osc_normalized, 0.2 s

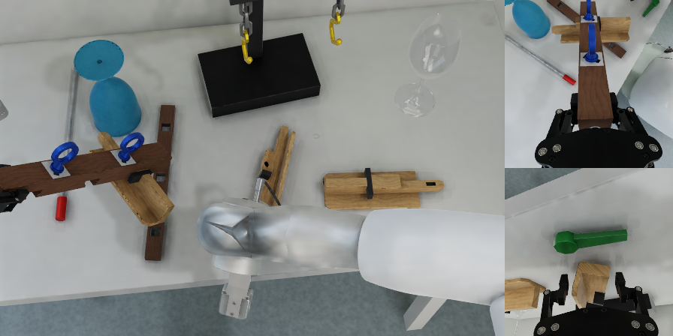R 530 13 30, 49 -13 -86, 27 96 1, 56. L 483 334 258, 34 -47 -82, -82 -57 -1, 34. Camera 93 53 1040, 45 -2 -89, -5 -100 0

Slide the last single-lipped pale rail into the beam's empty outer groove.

[0.020, -0.001, -0.024, -0.006, -0.005, 0.002, -0.56, 0.000, 0.000, 0.000, 0.000, 0.000, 0.000, 1.00]
